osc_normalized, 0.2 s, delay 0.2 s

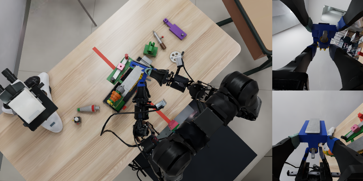R 281 -33 299, 92 39 -2, 13 -36 -92, 56. L 273 10 281, 67 -65 36, 13 -37 -92, 27. Camera 67 239 1402, 17 -16 -97, -69 -72 0

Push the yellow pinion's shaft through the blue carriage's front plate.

[-0.003, 0.000, -0.005, 0.009, 0.006, 0.002, 0.10, 0.005, 0.006, -0.003, 0.003, -0.005, 0.001, 0.12]
